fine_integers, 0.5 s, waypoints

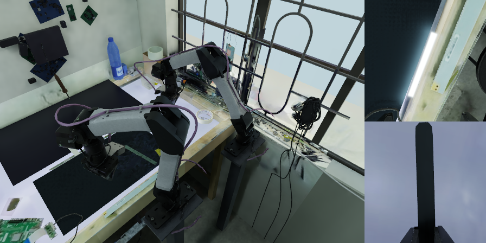R 409 -157 51, -3 0 -100, 23 -97 0, 9. L 189 351 157, -1 0 -100, -94 -34 1, 39. Camera -330 493 856, 52 -51 -69, -70 -72 0
40909,-15670,5125,31192,3706,-408,880,18944,35141,15659,25713,-17945,-181,3906

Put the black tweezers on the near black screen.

37027,2851,5813,31383,1724,-99,126,18929,35114,15650,25704,-17944,-180,3908
